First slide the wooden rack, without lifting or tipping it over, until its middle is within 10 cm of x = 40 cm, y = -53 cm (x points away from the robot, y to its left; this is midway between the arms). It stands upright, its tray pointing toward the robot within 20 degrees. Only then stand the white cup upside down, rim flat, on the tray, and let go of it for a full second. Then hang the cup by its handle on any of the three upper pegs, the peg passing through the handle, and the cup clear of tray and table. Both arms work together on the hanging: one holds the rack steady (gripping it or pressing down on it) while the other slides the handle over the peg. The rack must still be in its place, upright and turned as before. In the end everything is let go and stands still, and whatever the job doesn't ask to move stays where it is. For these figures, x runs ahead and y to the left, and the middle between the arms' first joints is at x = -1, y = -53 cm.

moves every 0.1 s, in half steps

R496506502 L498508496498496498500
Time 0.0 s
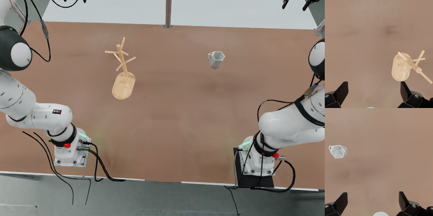C564 R653647448500600490598498482089e637605341 L398647461498600500600502493089e375604349

R492512502500498500500 L498514494496494496500
R478526505502494500495 L493534484492486490500
R466540510502490500495 L491552476489478485500
R455554512504488500492 L488570467485468479495
R448562511504486500500 L486582461483462477495
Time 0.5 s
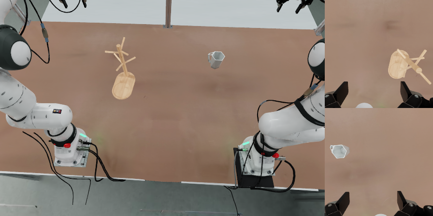C564 R648653450501600490599498485082e637605341 L397655459503600493600497503086e374604349

R460548504504488500500 L490562462487470481495
R462546500504488500500 L492560456489468481500
R460546498504486500500 L494560452489466479500
R468534496504488500500 L496546456491470482500
R462540496506488500495 L492554452489468481500
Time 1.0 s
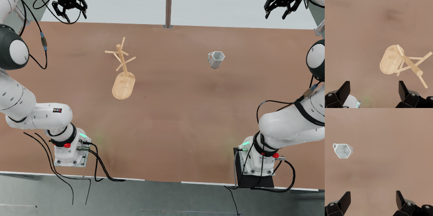C564 R640663453501600490600498492080e635605341 L394668454516597484597488522084e372603348

R460544498506486498495 L492560450489464479500
R468534496506488498495 L496548458491470480500
R464540494506488498500 L492556456489466481495
R462542496506488498500 L494560454489464479495
R470534494506488498500 L498546460491468482495
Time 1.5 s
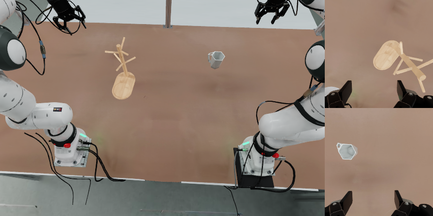C564 R633672455501600492600499499076e634605341 L391681448530593479589481541079e371603346

R468538494506488498494 L494554458489466481500
R464542498506486498494 L494558454489464479500
R472534497506488498495 L498544462491468482500
R466540498506486498500 L500554462489466481500
R462546502506486498500 L506558464487462479500
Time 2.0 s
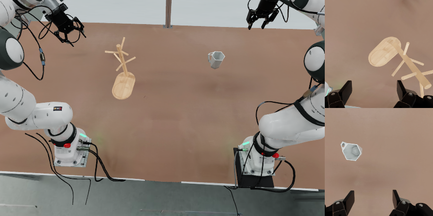C564 R625681456501600493600499505070e633605341 L389693443544587477578476558079e369603345

R472536501506488498500 L509542472491468482500
R468542504504488496495 L515552479489466483495
R464550508504486496495 L523560487487462481495
R474540509504488496495 L522544493489470485495
R471546511504486496500 L526556497487468483500
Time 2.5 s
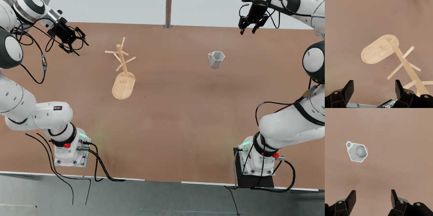C564 R618689457502600494599499512065e632606342 L392704439556580479563474573074e368603345

R469552516504486496500 L532564506485464479500
R477542513506488496500 L528554509487470483500
R471548515506486496495 L530566508485468481500
R467552516506486496495 L533570512483464479500
R473540513504488496495 L529556513485468483500
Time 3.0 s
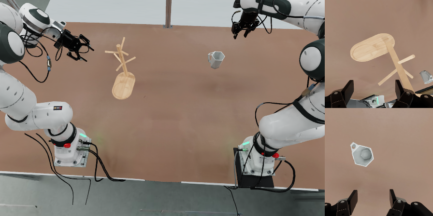C564 R611698459502600496598499518060e631607345 L397716440568571484546475585074e367604351

R469546514504486496500 L529564511483468483495
R465550516504486496500 L531568512483464481495
R473542515504488496500 L527554513487470485495
R469548516504486496495 L529562511485468483500
R467552518506486496495 L531568512483466481500
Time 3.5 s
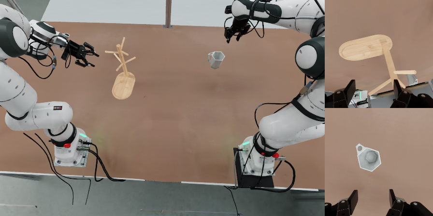C564 R604707460503600497597498525056e629608349 L403728441578562490527481594068e366607359

R473542515506488498495 L527556511487470483500
R469546516506486498500 L528566509485470483500
R465550516504486496500 L531572512485468481500
R473540513504488496500 L527558511491474484500
R467546516504486496495 L531568510489472483500
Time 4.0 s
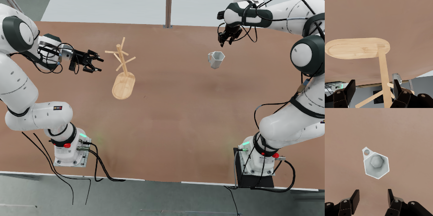C564 R597716462503600498595498531053e628611354 L408740442585552499507490599068e365611369

R463552518506486498495 L535574512487468481500
R471540517506488498495 L529560511491474484500
R471552517506488498500 L538560508491476486500
R475556515504488498500 L545552512493478488500
R479552515504490498500 L545542514496480490500
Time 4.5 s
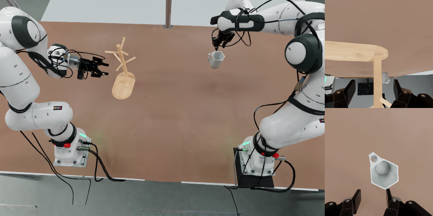C564 R591725464503600500593497537048e626613359 L415751443589544509491498600068e364617379

R483552513504490498500 L547532512498486492500
R489546513504492496500 L543524512500490496500
R495540510504494498500 L539516512502492498500
R496532508504494498500 L535512514502494500500
R498526508504496498500 L531510514
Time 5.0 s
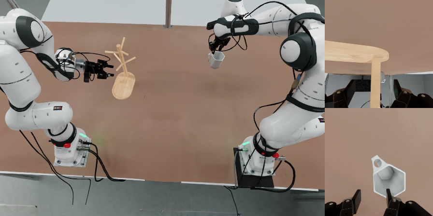C564 R589734465503600500592497539048e625616363 L422755444590542512486502599068e365620382

R500518506504496498500 L523508513
R500514506 L521508513
R500514506 L521508513
R502516504 L523508513
R502520504 L525508513
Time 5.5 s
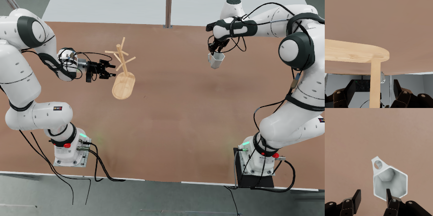C564 R588737465503600500592497540048e625617364 L425755444590542512486502599068e366621383

R502516504 L521506513
R502510504 L515506511
R504504506 L511506511
R504502506 L507506512
R502500504 L507506512
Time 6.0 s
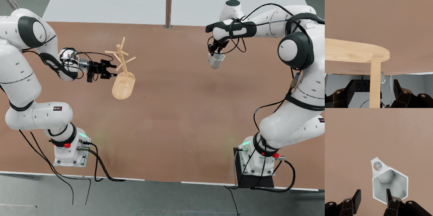C564 R589738466504600501591496541048e625618365 L426755445590542512486502599068e367621383

L507504512
L506504508
L506504504
hold
hold
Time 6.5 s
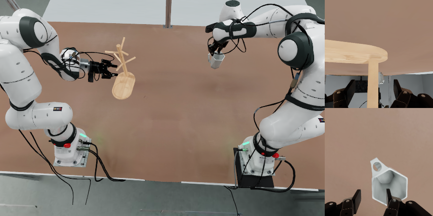C564 R589739466504600501591496542048e625618365 L427756446590542514485500599068e367621384

hold
hold
hold
hold
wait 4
R500506498 L510496498500498498494
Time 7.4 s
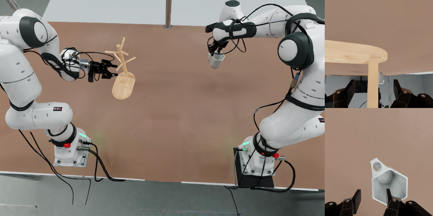C564 R589739466504600502591496541048e625618365 L427756446590542514485500599068e368621384

R500514498 L522494493500496498494
R498536496500500500491 L546494496500498498484
R496554498500500500491 L568496497500500500489
R498568500500500500489 L578500496498502502479
R498576504 L580502500498502502488
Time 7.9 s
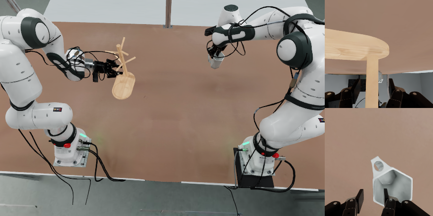C564 R588745465504600502591495541038e624619367 L436755446590541516483500599047e370621384

R500566506 L568502505500502502473
R502552510 L555502509498500500484
R502532510500500500464 L545502510498500500460
R502516510500500498464 L541502510498500500471
R500506510500500498466 L546502508498498500475
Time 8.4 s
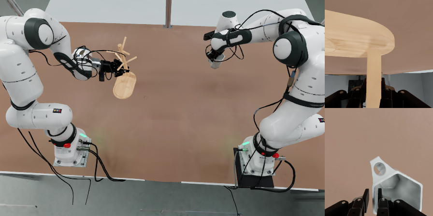C564 R588752464504600502591496541013e624622370 L446755447590541516483499599025e374622384

R500504510500500500480 L556502505498498500475
R500504510500500500494 L576502502498496500475
R502504510500502500494 L592502501498494500490
R500504510500502500494 L588502500
R500496508 L592502499498496500490
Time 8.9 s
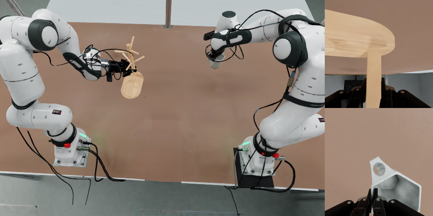C564 R589752465505600502591495541006e624622370 L459755448589542519479500598025e379623385

R498488508 L594502501498494500490
R496486506 L582502504500494500490
R494470502 L588502504500494500490
R494454498498502504495 L592502505500494500490
R494448494498504506495 L582502506
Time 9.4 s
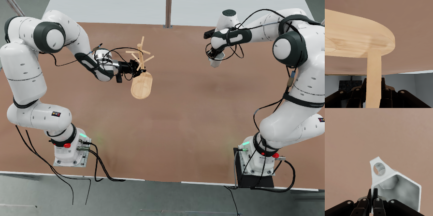C564 R589750467504600504591495541006e624622370 L474755448588542523475500597025e385625386

R491436482497508512495 L588502506500494500490
R489426471493512518495 L592502507500494498490
R490428466493512520495 L584502506500494498490
R490430458491514526495 L590502505500494500490
R488436451492518532495 L594502507500492500490
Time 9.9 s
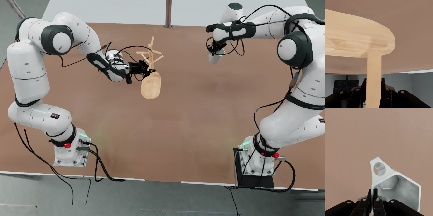C564 R586741467494600503595505532006e625618366 L489755448587542527470500596025e392628387

R489446448492516530495 L586502508500494500490
R489448444492516532495 L592502507500494500490
R487446445492518534495 L597502509500494500490
R487450449494516530495 L587502512500494500490
R485442447494518534495 L581502510500494500490
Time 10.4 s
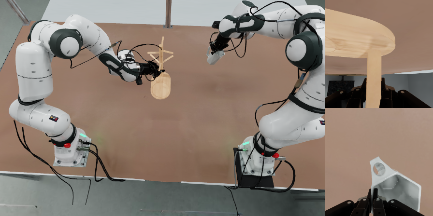C564 R583734463475597501595524518006e629614361 L505755448585542530466500594025e399632387

R481436445492520538495 L571502510
R486448451494514530495 L549502510500496498527
R496462458495506518495 L531502510500498498527
R498474464497500510495 L515502511502498500527
R494480468498498508495 L506502510502498500518
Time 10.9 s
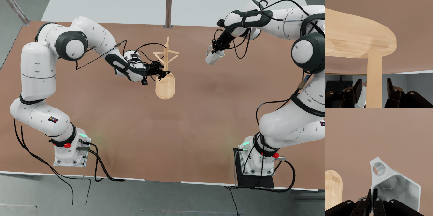C564 R581729460464593501593536509006e630612356 L511756448585542532465501594050e403635388

R495482470498498508495 L504498510502498500505
R497480472498498508495 L504494510
R501482476 L504494508
R503484482 L504496506
R501490490
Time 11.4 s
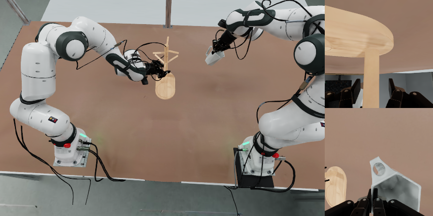C564 R581727457461592500592539509006e631610354 L512755449585542533464500593052e403635388

R500496496
hold
R498504504
R496498500498502504495 L486502491500502500520
R492492498497506510495 L471502487500500500520
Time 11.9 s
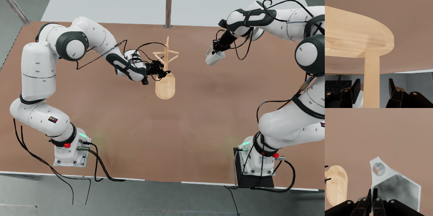C564 R580726456460591500591540509006e631610352 L512756449585542533464500593059e403635388

R492488496497506512495 L461504484500500500519
R496488496497506510495 L455502482500500500506
R498488494496506508495 L455496482
R498488494496506506495 L457488484
R498488492498504506495 L461482484
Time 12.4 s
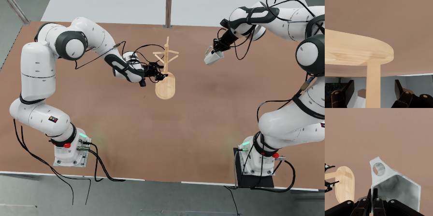C564 R579724455454589500588546504006e631609352 L508759447584544532464500593072e402635389

R498488494498504506495 L461478484
R498488494498504506495 L461474484
R500490494498504504495 L463472484
R500492496 L467470486
R500494496 L473470487
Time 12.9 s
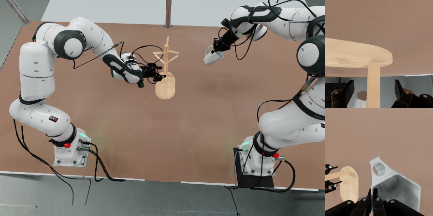C564 R579723454451587500587549502006e631609351 L505760446584544532464500593072e401634389

R500496498 L477472489
L479472489
L480472491
L480472491
L480478491
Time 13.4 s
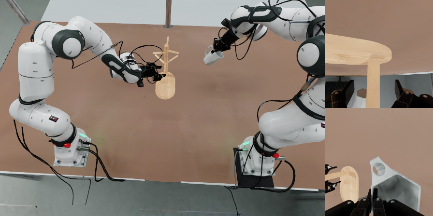C564 R579723454451587500587549502006e631609351 L504758446585542533464500593072e400633388

L483486489
L489494489
L498500492
L502504496
L504506502
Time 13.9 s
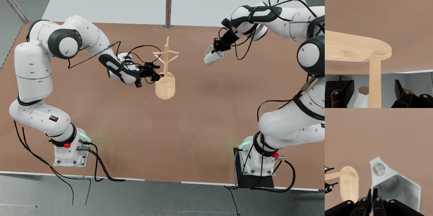C564 R579723454451587500587549502006e631609350 L502756444585542533464499593072e399630386

L504506504
L504506504
L506506502
L506504502
L506504502
L506504502
L506504502
R492484490493510514495 L496504498
R485466481487518527495 L484504495
R483456475484520535495 L455496490502506502500
R487450471484520537495 L427490484504508506500
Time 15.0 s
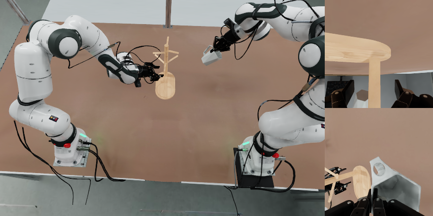C564 R575718452439579499579560489006e632608349 L500757444585542532465499594072e398629386

R491460476489514529495 L425484484504506504500
R493466478491510524495 L411468480508506506500
R491470480491510522495 L405456477510510507500
R487470479489510525495 L397448473512512509500
R493478484493506518495 L415452476508508508500
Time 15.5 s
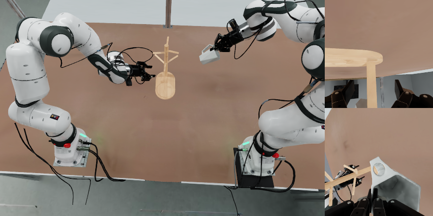C564 R572711448426567499566572476006e633607345 L486755444585545529471493595072e392624383

R495476484493506518495 L413450474510508507505
R495474484491508522495 L411450472510510509505
R493468482489510525495 L402450471512512509500
R497476486491508518495 L419456476508510508500
R497472482489508523495 L424440472510510509500
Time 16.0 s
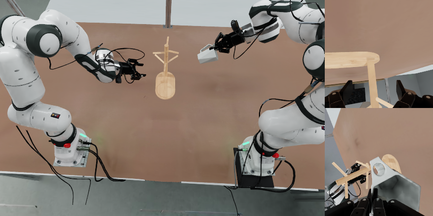C564 R570706445417556498554578467006e633606344 L472749442584548526478486597077e386617375

R491464478483510529495 L432428465515514511500
R493468480485510525495 L446430467512512509500
R497468482483510525495 L464416464515512511500
R495466482481510525495 L484408459515512511500
R493464480481510525495 L496406456515512513500
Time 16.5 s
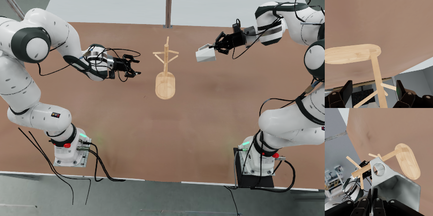C564 R567700441409540498537582456006e634606343 L467738438584550522487479597077e383610364

R493466480479508525495 L508404454515512515500
R491466480479508525495 L516404451515512517500
R491468482479508525495 L520404451515512517500
R495476488483506519495 L510424459513508513500
R493478488483506519495 L510424461513508513505
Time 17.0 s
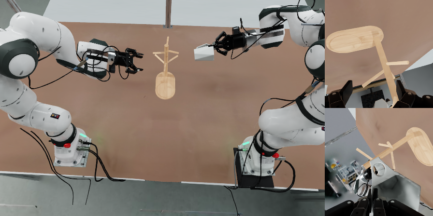C564 R564693438403525497523581446006e634606343 L473722433582554519497471596077e382604348

R489478489481506521495 L510426461513508513505
R485476487479506525495 L514418461515510515505
R490484491483504519495 L510430467513506511500
R488486493481504521495 L512426467515506511500
R484484495479502523495 L512422467515508513500
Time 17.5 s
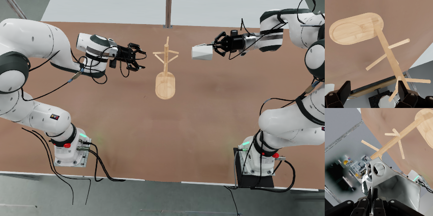C564 R560688435401512497511577437006e634606343 L479709427580557516506466594082e380602336

R478484495477502525495 L516418465515510515500
R482492499481502521495 L513428473515506511500
R476496499481500521495 L517422475514506509500
R472496499479500523495 L519420475517508511500
R468494498475498527495 L525412473517508511500
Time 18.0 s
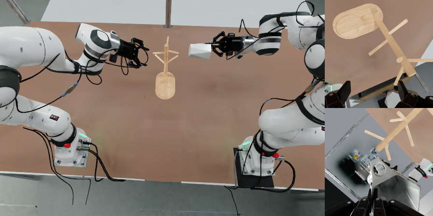C564 R556683432400498498500571429006e634606344 L483697422577562514515461591082e378602326

R474500501479498523495 L521424479514506509500
R472500501479498523495 L523420477514506507500
R470498501479496525495 L523420475514508509500
R466494500475496527495 L527412473516510509500
R470500501479496521495 L523424477512508507500
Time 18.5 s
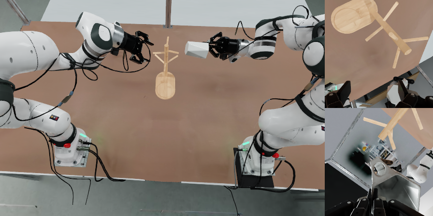C564 R552680430402483497491562422006e635608348 L489683418574566514523456587082e377603318

R470502501479496523495 L523420475512508507505
R468498500479494523495 L523420473512510507505
R466496498477494527495 L527412471514512509505
R470502500479494523495 L521426477512510507500
R468502500479494523495 L523422481512508507500
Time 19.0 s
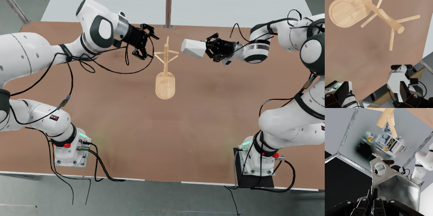C564 R547676428405469497486552416006e635610352 L495670412572569513531452582087e376604313

R468500500477492525495 L527422485514510509500
R464496498475490527495 L531414484515512511500
R472502501479492521495 L524430491512508507500
R468500502479490525495 L536434502512508507500
R466498502477490527495 L543444510512510509500
